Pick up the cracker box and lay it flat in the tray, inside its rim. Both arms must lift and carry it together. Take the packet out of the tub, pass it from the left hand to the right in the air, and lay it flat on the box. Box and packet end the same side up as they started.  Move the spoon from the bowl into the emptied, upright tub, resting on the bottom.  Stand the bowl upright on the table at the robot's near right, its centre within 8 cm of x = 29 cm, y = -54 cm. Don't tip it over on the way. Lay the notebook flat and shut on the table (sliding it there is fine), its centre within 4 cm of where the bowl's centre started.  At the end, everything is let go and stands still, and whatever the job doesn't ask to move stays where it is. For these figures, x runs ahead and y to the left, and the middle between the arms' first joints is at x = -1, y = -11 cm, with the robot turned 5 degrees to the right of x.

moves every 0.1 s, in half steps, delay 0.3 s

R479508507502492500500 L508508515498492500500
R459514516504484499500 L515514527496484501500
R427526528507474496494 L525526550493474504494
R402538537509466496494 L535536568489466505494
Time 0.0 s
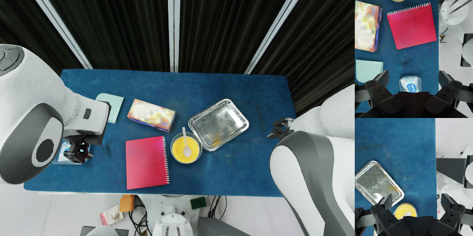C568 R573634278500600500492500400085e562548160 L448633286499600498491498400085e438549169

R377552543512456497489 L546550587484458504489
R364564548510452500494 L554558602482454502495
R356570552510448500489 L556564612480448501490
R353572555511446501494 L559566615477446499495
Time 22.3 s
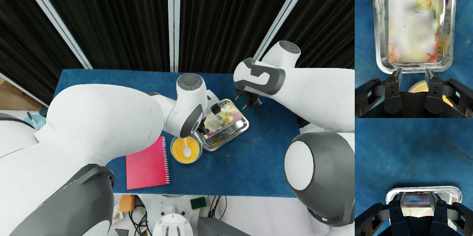C568 R581692349488599493551500414046e571565255 L529691317519598494553485417041e461556250

R355418431484522527510 L322490453499516504506
R334466419484522527505 L320504454499516504506
R327496409483522525509 L325504457499516504508
R330506404483522525505 L332498461501514504500
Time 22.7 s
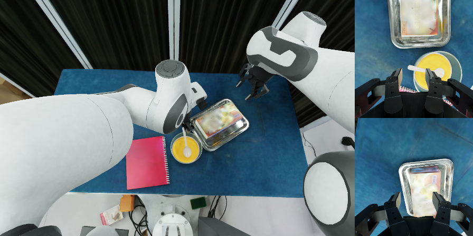C568 R571667348475596490544502410057e570557247 L510678314515599494548487413041e453547236

R335504407487524524509 L335494465502514501505
R338498410491524523505 L335492465504516501500
R342494411493524520509 L333492467505516503500
R342492411493524520505 L332492469507516504500
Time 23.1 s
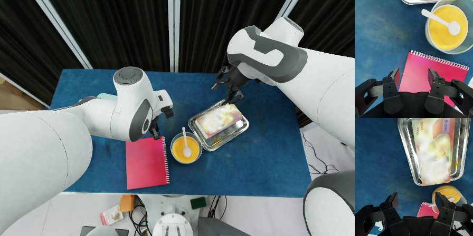C568 R542666340459590486534501406066e566554242 L482680308510599492541489409049e447543227

R345492413493522520515 L332494471507518504500
R349492416495522520510 L333496473507518504500
R367494421496520517510 L331496474507518504511
R381494428496518516500 L329496476508518506511
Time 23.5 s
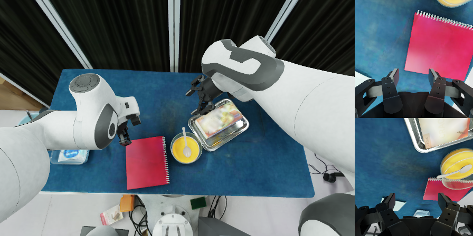C568 R515667331444582488522501402075e562552239 L455680303507599493534491406052e443541219

R409494438497516511500 L329496476508518506511
R427492448498512509500 L330496478507518504500
R455492458501508506500 L336504479507518504500
R473490465501506504500 L339512482507518504500
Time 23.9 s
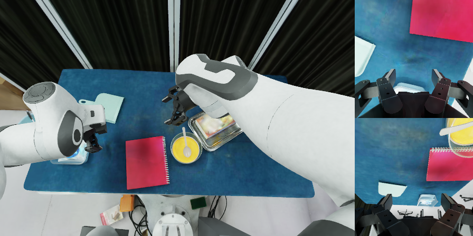C568 R491668323434575492512500401085e557551236 L428680298504600495526494404063e439540214

R491490473 L369540487505514505500
R503490479 L395570493503512503500
R509490479 L435592502499508502500
R509490479 L461604510496506501500
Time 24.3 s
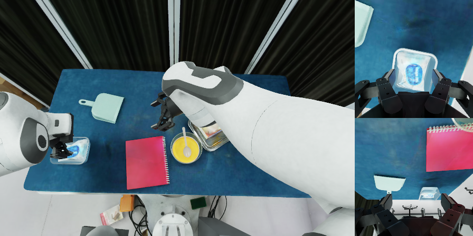C568 R481668319430571494506498400085e555551236 L403680294501600499518499402063e435541214

R509490479 L479590514
R509490479 L486572518
R510490481 L487546522
R509490485 L490526527
